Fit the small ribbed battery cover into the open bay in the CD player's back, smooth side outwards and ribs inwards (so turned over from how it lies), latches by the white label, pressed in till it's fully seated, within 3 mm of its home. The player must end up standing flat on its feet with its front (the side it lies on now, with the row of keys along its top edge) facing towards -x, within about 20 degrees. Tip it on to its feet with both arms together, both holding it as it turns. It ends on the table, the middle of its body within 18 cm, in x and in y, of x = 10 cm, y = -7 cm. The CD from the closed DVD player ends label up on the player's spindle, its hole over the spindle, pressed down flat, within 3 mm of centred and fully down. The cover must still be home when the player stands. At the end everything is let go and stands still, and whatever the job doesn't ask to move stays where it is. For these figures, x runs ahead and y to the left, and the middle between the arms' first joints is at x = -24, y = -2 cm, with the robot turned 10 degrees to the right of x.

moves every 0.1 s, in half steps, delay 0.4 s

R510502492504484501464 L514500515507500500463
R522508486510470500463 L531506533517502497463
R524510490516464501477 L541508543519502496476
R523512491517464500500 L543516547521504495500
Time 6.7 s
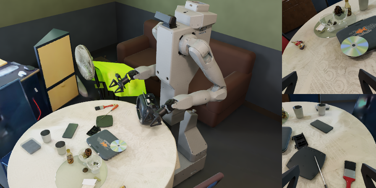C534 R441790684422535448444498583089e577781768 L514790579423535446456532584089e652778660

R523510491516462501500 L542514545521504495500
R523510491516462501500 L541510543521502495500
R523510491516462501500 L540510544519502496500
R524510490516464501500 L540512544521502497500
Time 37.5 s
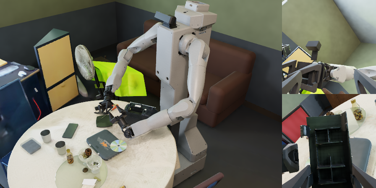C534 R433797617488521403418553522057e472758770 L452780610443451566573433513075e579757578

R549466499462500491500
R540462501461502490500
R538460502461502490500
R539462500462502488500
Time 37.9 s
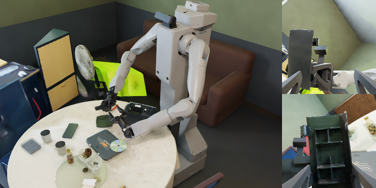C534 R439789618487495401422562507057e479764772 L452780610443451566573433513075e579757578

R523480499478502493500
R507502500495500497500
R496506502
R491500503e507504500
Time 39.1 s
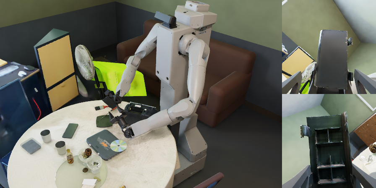C534 R449778618485463408427567485057e490772769 L452780610443451566573433513075e579757578

hold
hold
L491482513497500508500
L480466525496500517500
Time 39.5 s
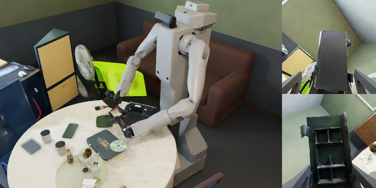C534 R449778618485463408427567485057e491772769 L452780610443451566573433513075e579757578

L478460529497500515500
L474462535499500512500
L477468530500500507500
L480478525
L487486515499502502494
L494492508499502502494
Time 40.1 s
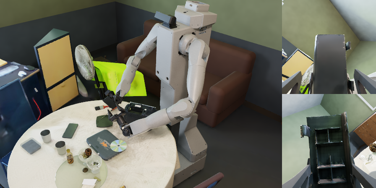C534 R449778618485463408427567485057e491772769 L450776613446449567577439515075e577758579

L498494503499500502488
L499496502500500500488
L499498502500500500488
L499498502500500500488
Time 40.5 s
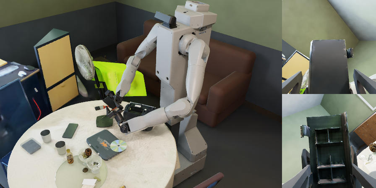C534 R450778618485463408427567485057e491772769 L447773617447448567579440515072e575758580

L500498500500500500488
L500498500500500500494
L499498502500500500494
L499498502500500500494
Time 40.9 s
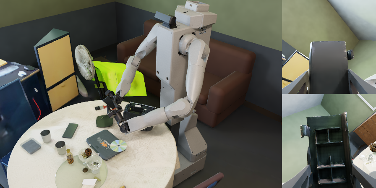C534 R450778618485463408427567485057e491772769 L446772617447448567579440515056e575757580

L500498500500500500504
hold
hold
R498500499500502500521
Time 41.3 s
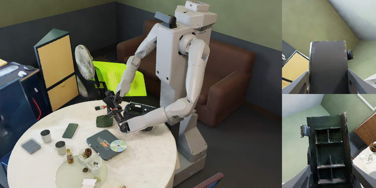C534 R450778618485463408427567485057e491772769 L446772617447448567579440515055e575757580

R498500499500502500521
R500500500500500500514
hold
hold
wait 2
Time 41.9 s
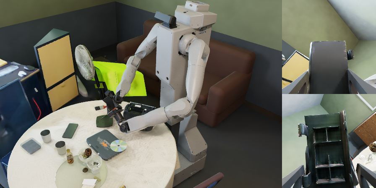C534 R450778618485463408427567485076e491772769 L446772618447448567579440515055e575757580

R505510528
R510522556
R510530563
R504534568504500508507 L516506501486498495500
R506526569504496515507 L532510500472496488500
R502512547504496512500 L533504491477498491500
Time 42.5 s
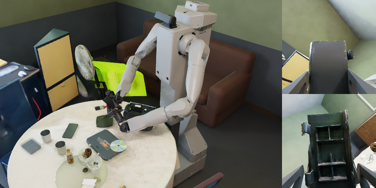C534 R451779620486462408427567484076e491772771 L446772618447448567579440515055e575757579

R495504521505496521500 L535502478477494491500
R498494503507492532500e483488503 L535508485470492487500
R493488500508490537500 L548502501466496486500
R491494503510490536500 L549506492464496485500
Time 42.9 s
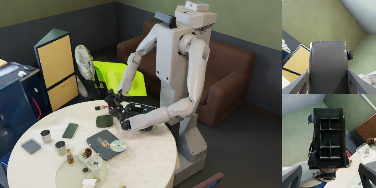C534 R453785633489464407424563484082e493769780 L449773620445458572576438522055e579755576

R487496505510490536500 L546506486464494485500e568458461
R485492504508490537500 L545504487464494485500e566460468
R493494503508490537500 L547504491465494483500
R493494503508490537500 L551510496465496483500
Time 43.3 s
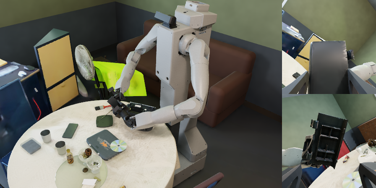C534 R454784634502467406413546482082e489766782 L456775619438479576568438539055e590747567

R491494503508490537500 L552512495465496483500
R488492504508490537500 L546504493464494485500
R489492505508490534500e480482501 L543500493464494485500
R492494504508490534500e483484500 L545502494467494485500
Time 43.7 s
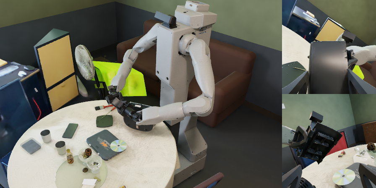C534 R453783635517476405405523477082e483762782 L464778618434507575559444558055e601739560

R498502503507490536500 L547506496467496485500e540474491
R495498504506490538500 L548508494465496483500
R493494503506490538500 L547508496465494483500
R495496504506490538500 L549512499465494483500
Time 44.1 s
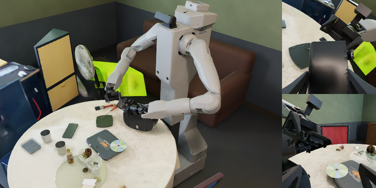C534 R453783635529487405404500471082e478758782 L473780617433533566550454574055e610731556

R497502505504490537500 L547508498464496485500
R497504505502490536500 L543504498466496486500
R498510506500490536500 L543502498467496485500
R500512507500490536500 L544506499465496483500
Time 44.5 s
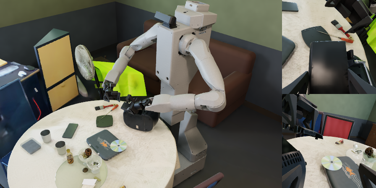C534 R452784636538501407410476463082e475755782 L481783616436556552541469586055e616726554

R502518508497490537500 L528502502480498491500
R503522509497490537500 L509498504
R505528511495490535500
R505534511493488534500e514516497 L501500496
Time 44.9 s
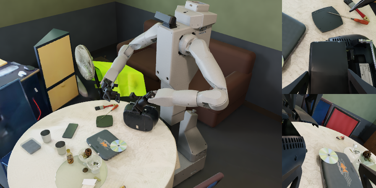C534 R452786637542513410423454457082e472752782 L490784614441574532535488593055e619723553

R507540512489488534500e519522496
R514554512487490530500
R515556513485488529500
R517562514484488528500
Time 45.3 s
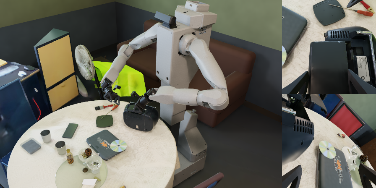C534 R453791639544523413442434453082e472752782 L493784616443577528535492593055e619722553

R517560511485488526500 Le495488494
R513548509486490520500 Le495486494
R512538508489492517500e506508495 L498496496
R508520503494498508500e490490500 L497496498
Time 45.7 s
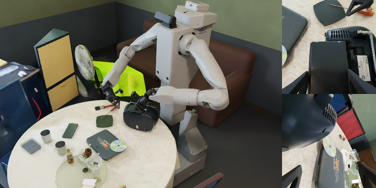C534 R455802642546525415464418456082e476756781 L493784615443577528535492593055e619722553

R499514504496498509500 L503504502
R491512506495498511500 L505506503
R494514505495496511500e484488499
R503516502495496507500e478482497
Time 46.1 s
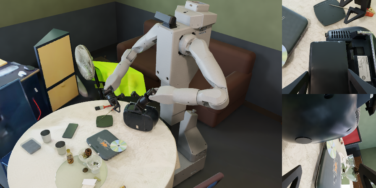C534 R458811643548524416479410462082e480761780 L492784615443577528535492593055e619721553

R501514503496496509500 Le493488495
R486506503494500508500 Le495486494
R491512506497500508500e481484499 L497496498
R498510503498500506500e474478499 L495494497
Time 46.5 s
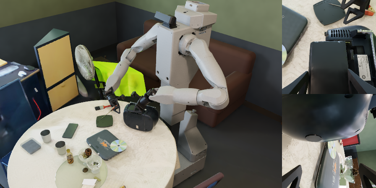C534 R459814644549524416486407465082e479760780 L493785615443578528535492593055e619720552

R493502503
R482490498 L503504502
R488494499
R494496498
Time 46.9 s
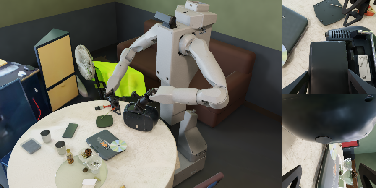C534 R460817645549524416491406467082e477758779 L492784615443577527535493593055e618719552

R496496499
R496498499
R496498499
hold
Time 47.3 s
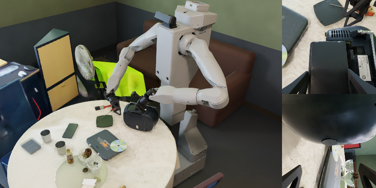C534 R460818645549525417492406467082e475756779 L493784615443577528535492593055e618719552

hold
hold
hold
L498506513
L497510522502502501500
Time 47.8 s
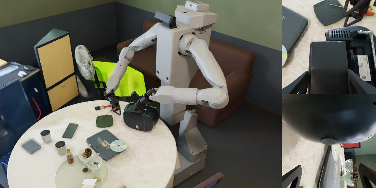C534 R459817645549525416492406467082e475756779 L493784615443577528535492593055e618719552

L497512529
L497508525
L500508522504502501500
L498508518
L498508521
L497508522502504501500
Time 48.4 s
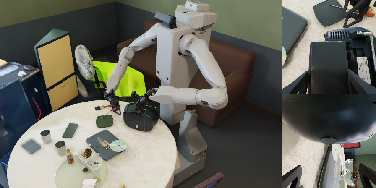C534 R459817645549525416492406467082e475756779 L492785617443577528535493593055e617720552

L499508523
L499508519
L499506512
L499504509
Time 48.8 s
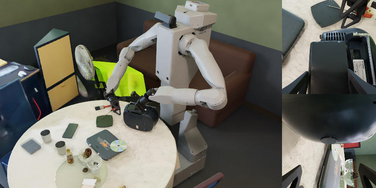C534 R459817645549525416492406467082e475756779 L492786619442576528535492593055e616721552

L498502506
L498502506
L500502507
L498502506
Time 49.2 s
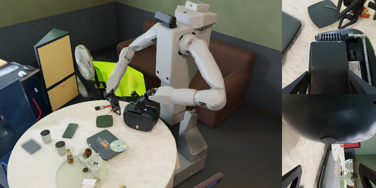C534 R459817645549525416492406467082e475756779 L492787621442576530536491593055e615722553

L499500504
hold
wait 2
L501506503
L501512506
